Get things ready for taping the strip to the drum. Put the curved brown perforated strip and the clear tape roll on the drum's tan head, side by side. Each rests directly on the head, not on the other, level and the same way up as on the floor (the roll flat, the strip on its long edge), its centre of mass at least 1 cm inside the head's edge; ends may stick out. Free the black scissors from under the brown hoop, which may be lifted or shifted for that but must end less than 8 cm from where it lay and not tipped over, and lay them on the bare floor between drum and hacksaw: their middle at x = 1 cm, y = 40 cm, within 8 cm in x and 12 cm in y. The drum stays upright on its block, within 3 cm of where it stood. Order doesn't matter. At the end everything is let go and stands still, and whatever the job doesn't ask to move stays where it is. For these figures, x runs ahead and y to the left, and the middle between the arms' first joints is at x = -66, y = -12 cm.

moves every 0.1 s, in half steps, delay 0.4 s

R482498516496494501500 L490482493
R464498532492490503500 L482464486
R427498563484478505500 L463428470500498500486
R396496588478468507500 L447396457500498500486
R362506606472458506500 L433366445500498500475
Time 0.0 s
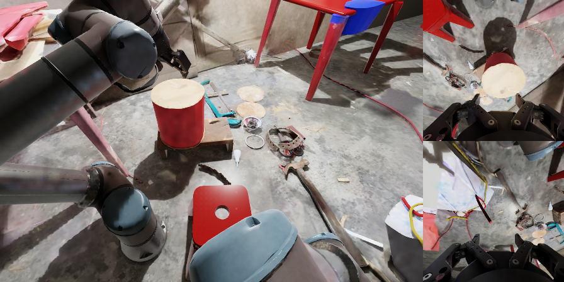C547 R637584325519587544408501539088 L471584400521588543410500544087

R337514616466452505500 L421344436498496501475
R321530614464448504492 L414332429497496500476
R310542609461446501492 L410324427497496500479
R302560595462446498485 L411330429497496500479
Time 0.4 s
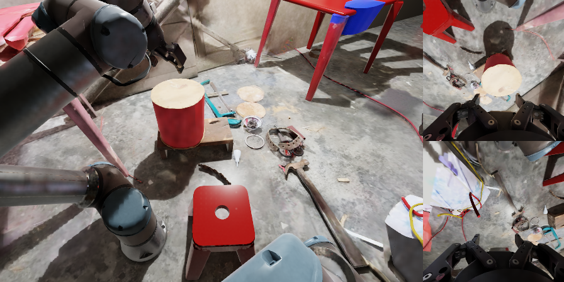C547 R630584331514590541405501532088 L468577397521588543410499544082

R298572583462446496485 L416338433498498501481
R297584571464446494482 L430366442500498500486
R297590564465446493486 L443392452500498500488
R299596560465446493482 L462428468500498500495
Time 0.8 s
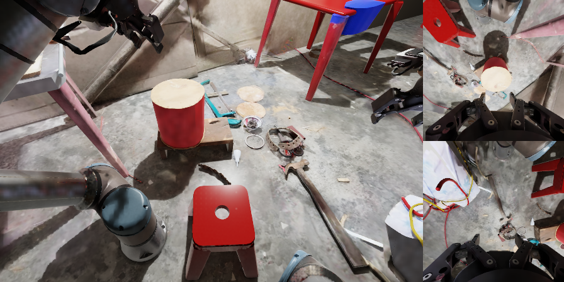C547 R612586343506595531401501514088 L459560390520588543410500543063

R299598557464446492486 L477456479
R300600555464448492482 L487476489
R299602553466448490486 L494488495
R302610548469450491483 L499494498
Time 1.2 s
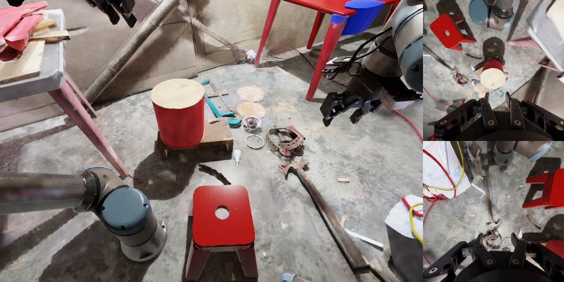C547 R585596354501599514401503488071 L449540382520588543409500542042

R306618543470452492486
R315634531475456493488
R323646523478458494492
R334658510484462495493
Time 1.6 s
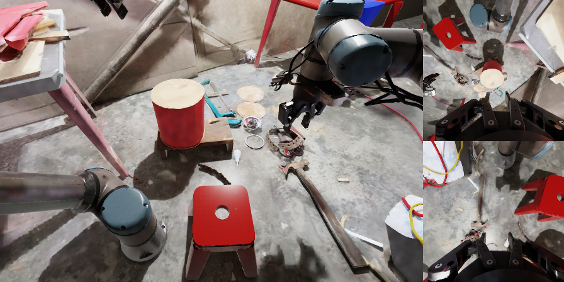C547 R561608361503600500406503466057 L447536380519588543409500541040

R341668502488466494500
R359680497491470494500
R374692490492476496500
R405698492495482496500
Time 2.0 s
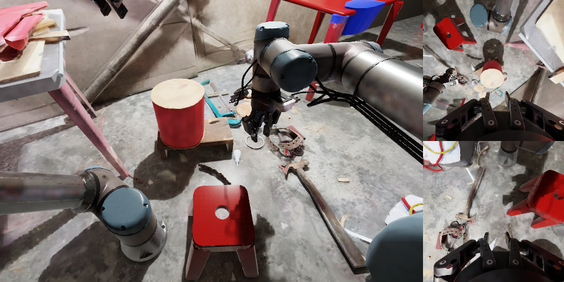C547 R539624366507599489414501448044 L447536380519588543409500541040

R432698492496488498500
R459672495498492497500
R479644495
R489598495
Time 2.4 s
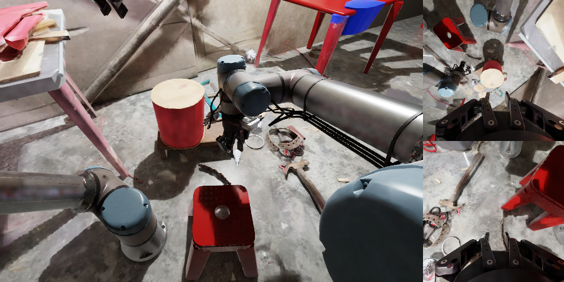C547 R523642366510599487421500439041 L447536380519588543409500541040

R495560496
R498532497
R499516498
R500508500
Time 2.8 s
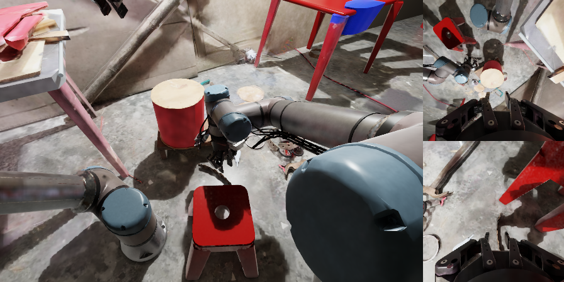C547 R515666365512598486424500435041 L447536380519588543409500541040

R500506500
hold
hold
hold
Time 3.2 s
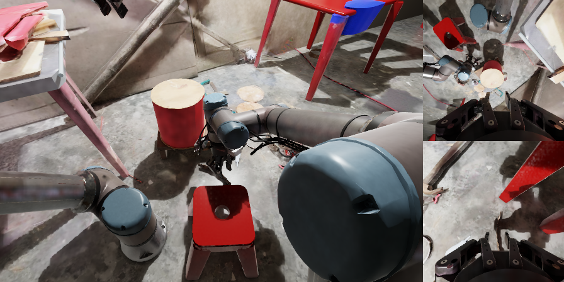C547 R515671365513598486425500434041 L447536380519588543409500541040

hold
hold
R496510495
R494522492
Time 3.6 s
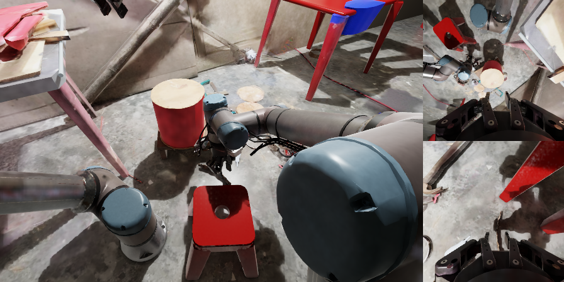C547 R515672365513598485425500434041 L447536380519588543409500541040

R491540491
R491554491
R494556495
R496554495
R498538497
R499524498
R499514498
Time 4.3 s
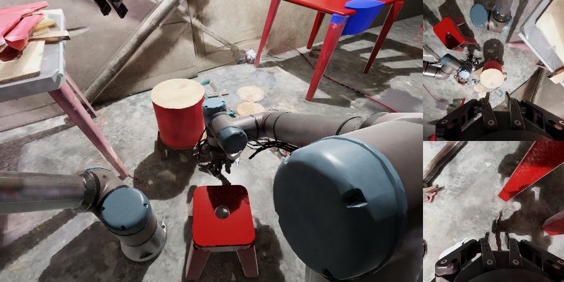C547 R514676364513598486425500434041 L447536380519588543409500541040

R500506500
hold
hold
hold
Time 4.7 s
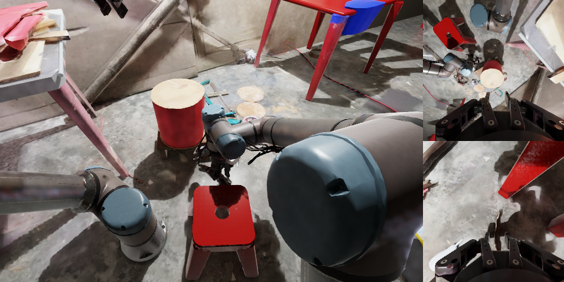C547 R514681364513598486425500434041 L447536380519588543409500541040

hold
R500500500501500502460
R500498500500500500460
R500498500500500500460
hold
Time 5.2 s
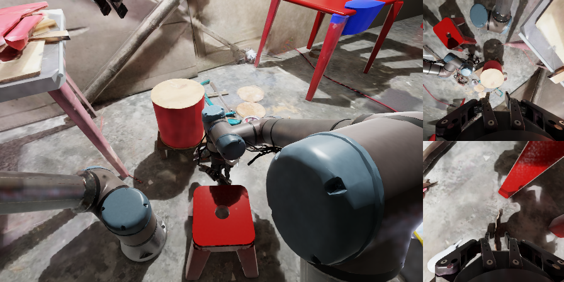C547 R514682364513598486425500434041 L447536380519588543409500541040

R500496500500500500467
R498496501500500500481
R498496501500500500495
hold
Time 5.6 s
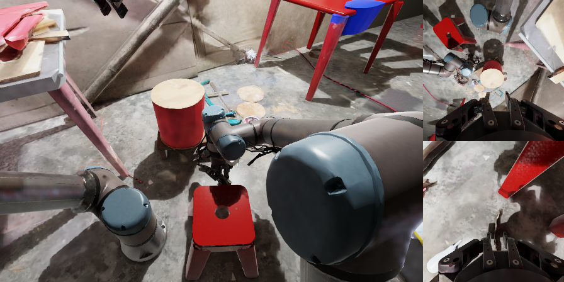C547 R514682364513598486425500434033 L447536380519588543409500541040

R498474501
R498450501
R498402501
R500360503
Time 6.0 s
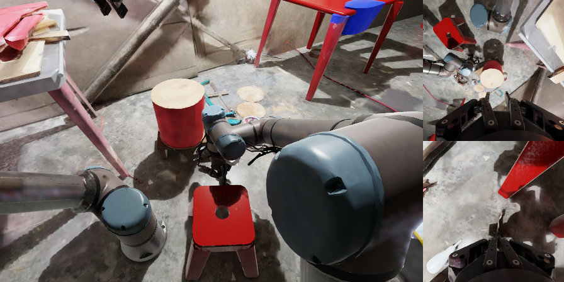C547 R514682364513598485425500434002 L447536380519588543409500541040

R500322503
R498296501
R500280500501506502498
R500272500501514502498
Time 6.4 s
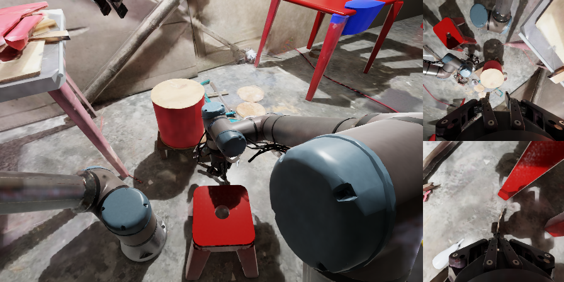C547 R514676364513598485425500434002 L447536380519588543409500541040

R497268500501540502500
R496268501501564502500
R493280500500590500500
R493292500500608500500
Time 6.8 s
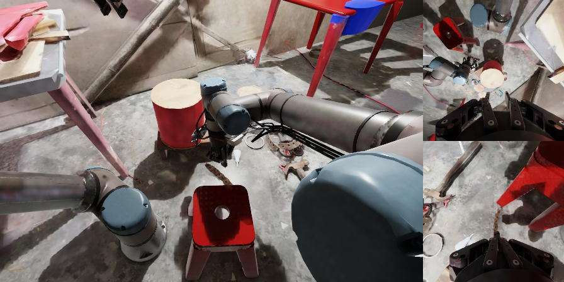C547 R514654364513598485424500435000 L447536380519588543409500541040

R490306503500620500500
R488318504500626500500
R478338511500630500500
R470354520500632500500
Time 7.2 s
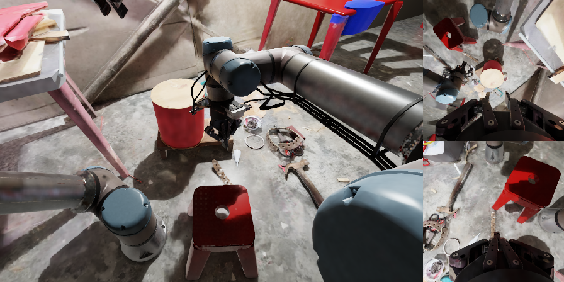C547 R513627364509598483411500454000 L447536380519588543409500541040

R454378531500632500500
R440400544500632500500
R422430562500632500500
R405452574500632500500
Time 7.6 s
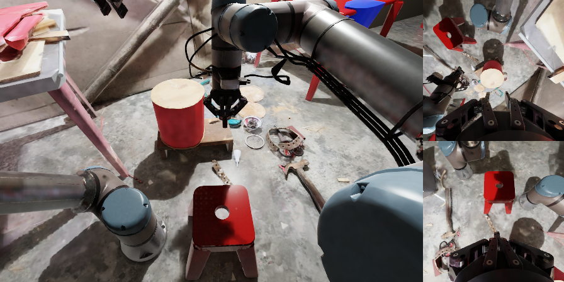C547 R511605365499598481400500504000 L447536380519588543409500541040

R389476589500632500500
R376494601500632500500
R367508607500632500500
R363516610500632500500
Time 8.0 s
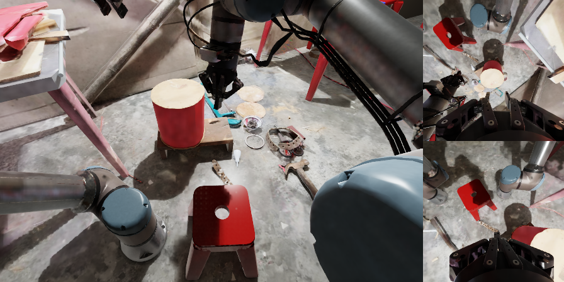C547 R505593370490598484417500556000 L447536380519588543409500541040

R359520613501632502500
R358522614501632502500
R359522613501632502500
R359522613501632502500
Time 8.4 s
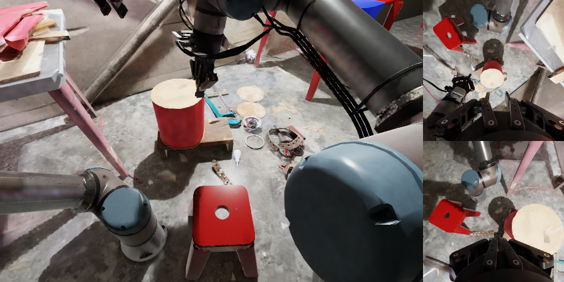C547 R491591382483598492459500591000 L447536380519588543409500541040

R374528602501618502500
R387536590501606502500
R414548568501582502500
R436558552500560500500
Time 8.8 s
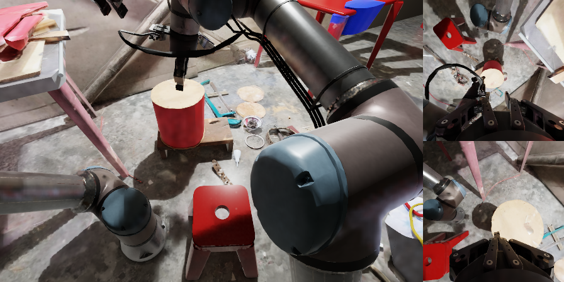C547 R476593394482598501506500600000 L447536380519588543409500541040

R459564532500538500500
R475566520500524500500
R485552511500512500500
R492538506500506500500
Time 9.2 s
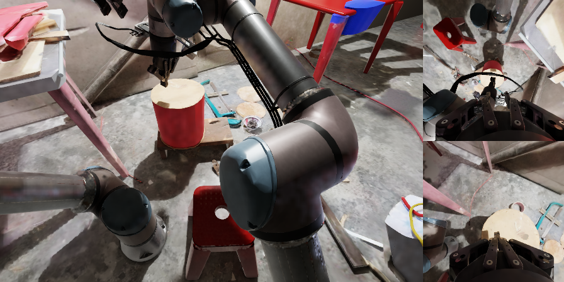C547 R461597406484598510552500585000 L447536380519588543409500541040

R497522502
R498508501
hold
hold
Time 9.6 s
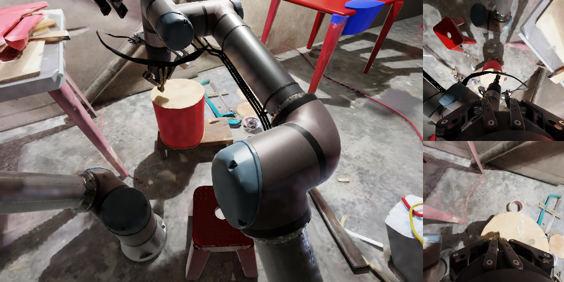C547 R456605410486598512565500576000 L447536380519588543409500541040

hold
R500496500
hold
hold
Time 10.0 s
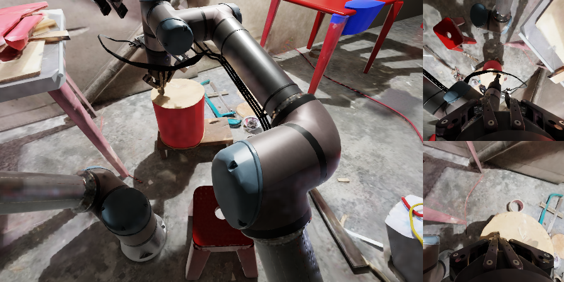C547 R456607410486598512566500575000 L447536380519588543409500541040

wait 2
R503476498
R508454494
R533430478500480497514
R559414462499462496505
R589430442500432493512
R610446427501410492512
R623472415502392489513
R632490409502382489510
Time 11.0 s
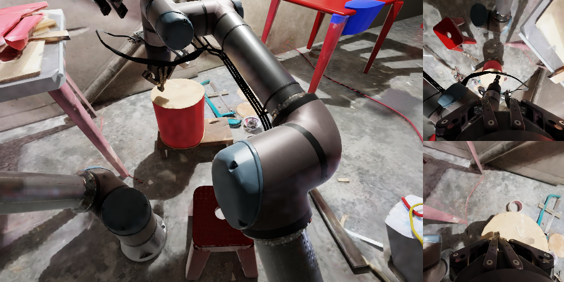C547 R457603409486598512564500577000 L447536380519588543409500541040

R635498406502378489519
R636504405501376487515
R638508404501374487518
R636508405501374487515
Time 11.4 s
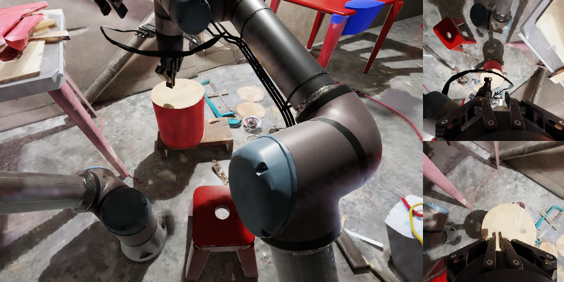C547 R469595401486599508535498594010 L447536380519588543409500541040

R630518410502374486518
R622526416503374488514
R605544431506374488516
R591558441509374489512
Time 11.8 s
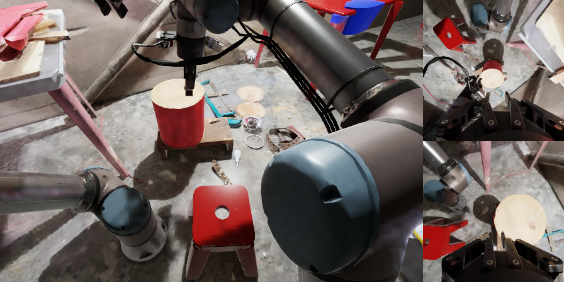C547 R485595390489599502484496599026 L447536380519588543409500541040

R573578457512374489508
R558592468516374491505
R539612482519374491500
R525626494522374493500
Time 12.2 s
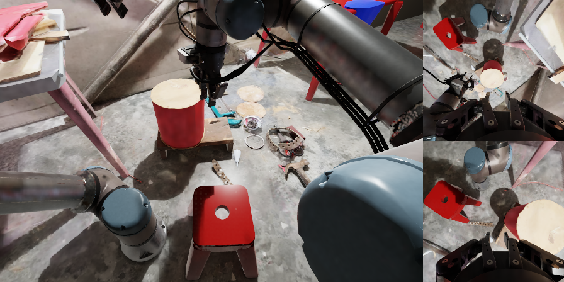C547 R500598380494600499436497577040 L447536380519588543409500541040

R512642503524376495500
R504654509524376495500
R497674512523382498500
R492690516523388498500
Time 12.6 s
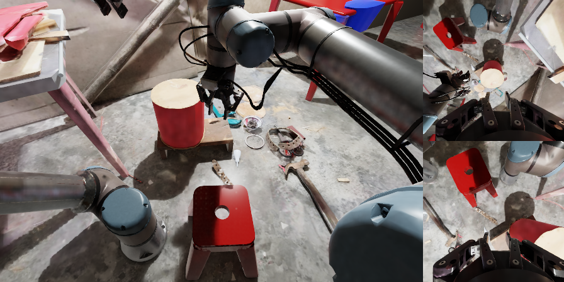C547 R507606376497600503409497540047 L447536380519588543409500541040

R487704519519408499500
R484714522516426501500
R483708520511448502500
R483702520507464502500
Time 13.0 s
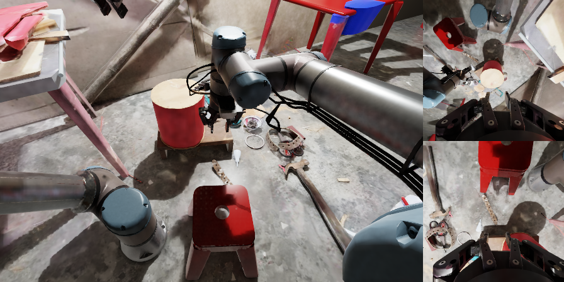C547 R508623376496599511401497489047 L447536380519588543409500541040

R486668515504478502500
R491638511501488502500
R495594506500494500500
R498560504
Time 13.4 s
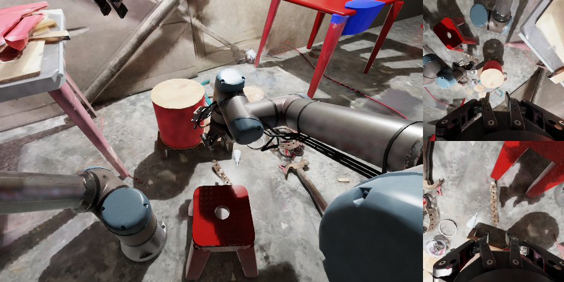C547 R507647379491598516412499453047 L447536380519588543409500541040

R498534501
R500520500
R499512498
R499508498
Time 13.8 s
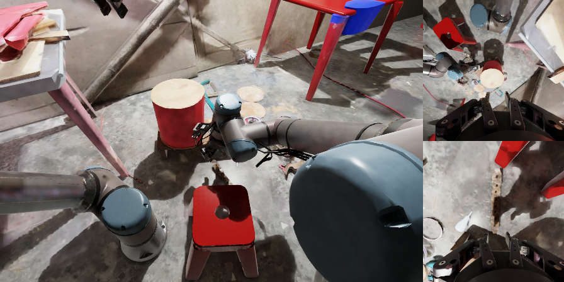C547 R505666381488598517416500446047 L447536380519588543409500541040

R502504499
hold
hold
hold
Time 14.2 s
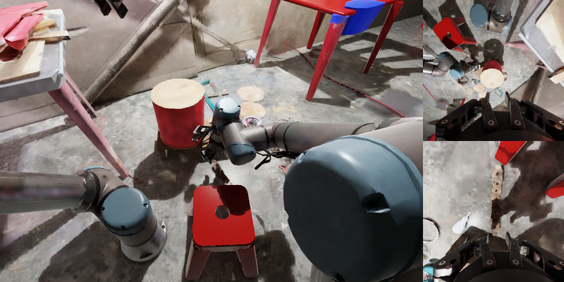C547 R505670381488598517416500445047 L447536380519588543409500541040

R502502499
R502504499
R502506499
R500508497
R502508496
R502508496499500498500
R502508496
R503508498
R502508496
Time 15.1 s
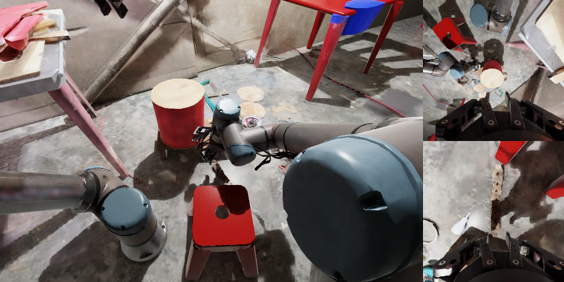C547 R505671381489598517416500445047 L447536380519588543409500541040

R502506496497502500500
R502506496
R502506496
R504506495496502498500
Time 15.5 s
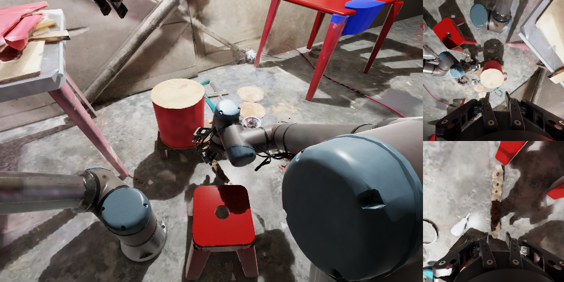C547 R505672381489598517416500445047 L447536380519588543409500541040

R504506495
R504508495
R505506496
R503506498
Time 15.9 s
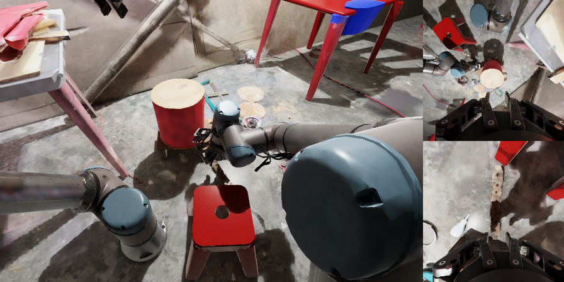C547 R505673380489598516416500446047 L447536380519588543409500541040

R502506496
R504506495497500500500
R504506495
R504506495
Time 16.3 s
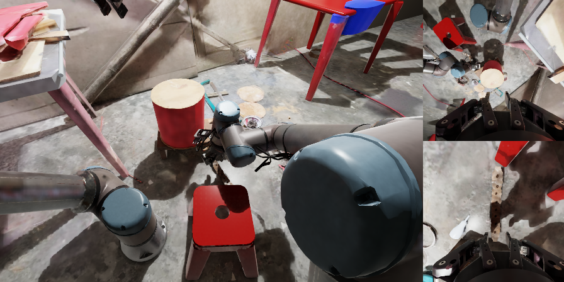C547 R506674380490598515416500446047 L447536380519588543409500541040

R504508495496502498500
R504508495
R504508495
R505506496
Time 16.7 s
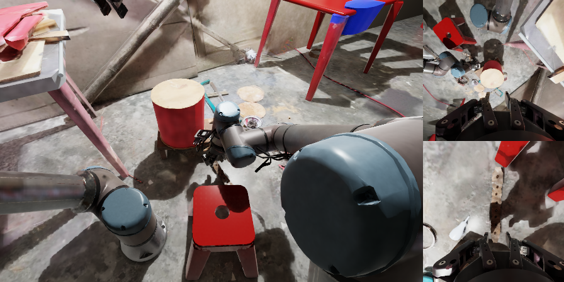C547 R506674379490598515416500446047 L447536380519588543409500541040

R503506498
R504506495499500498500
R504506495
R502506496499500498500
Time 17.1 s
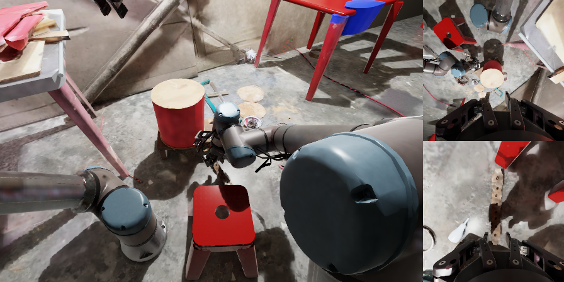C547 R507675379491599513416500446047 L447536380519588543409500541040

R502508496
R502508496497502500500
R502508496
R502508496
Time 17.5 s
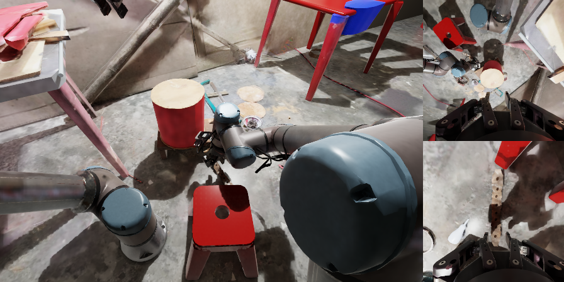C547 R507676378491599513416500447047 L447536380519588543409500541040

R502508496
R502508496
R500508497499500498500
R502506499
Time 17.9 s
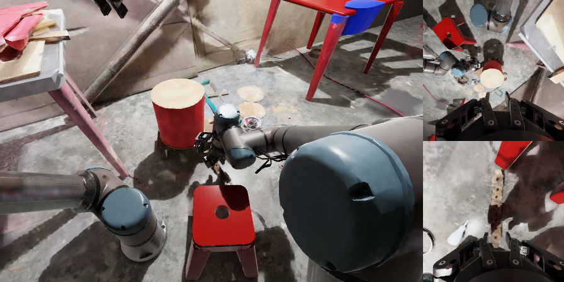C547 R507677378492599513415500447047 L447536380519588543409500541040

R500506500
R500506500
R500508500
R500508500
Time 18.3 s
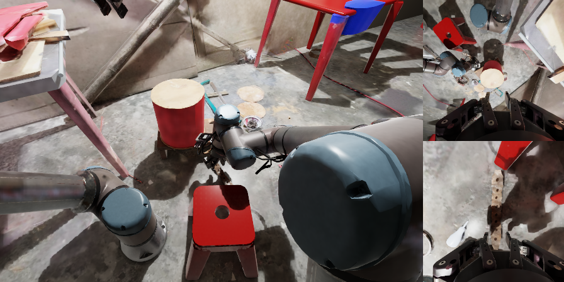C547 R508678378492599512415500447047 L447536380519588543409500541040

R500508500
R499508498
R499508498
R499508498
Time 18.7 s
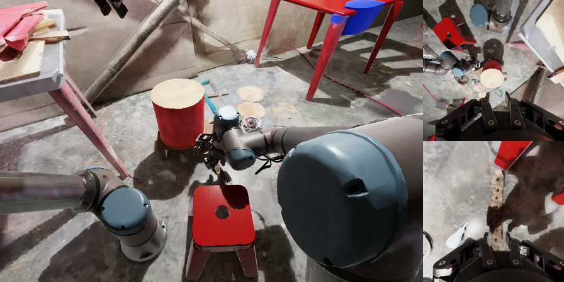C547 R508678378493599512415500447047 L447536380519588543409500541040

R499508498
R500510500
R500510500
R500510500
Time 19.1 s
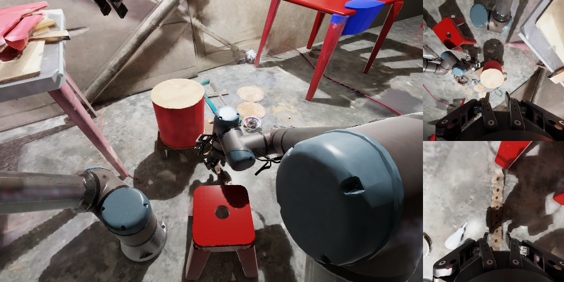C547 R508679378493599512415500447047 L447536380519588543409500541040

R500508500
R500506500
R500506500
R500506500
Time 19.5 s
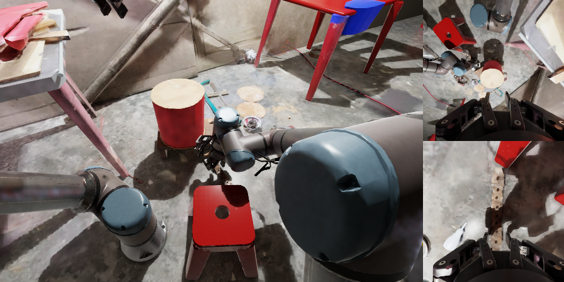C547 R508680378493599512415500447047 L447536380519588543409500541040

R500508500
R500508500
R500506500
R500506500
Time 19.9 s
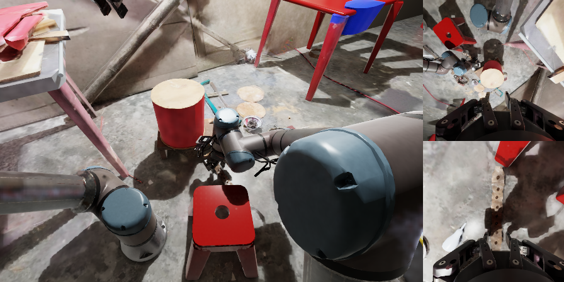C547 R508681378493599512415500447047 L447536380519588543409500541040

R500506500
R500506500
R500508500
R500508500
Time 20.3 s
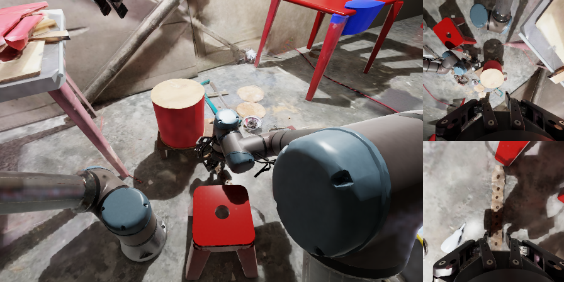C547 R508682378493599512415500447047 L447536380519588543409500541040

R499506498
hold
R500500500
hold
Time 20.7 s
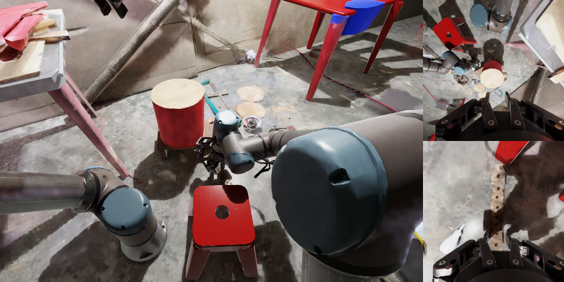C547 R508683378493599512415500447047 L447536380519588543409500541040

R500498500
R500496500
R500494500
R500492500
R500492500
R500490500500500500460
R498488501501500502460
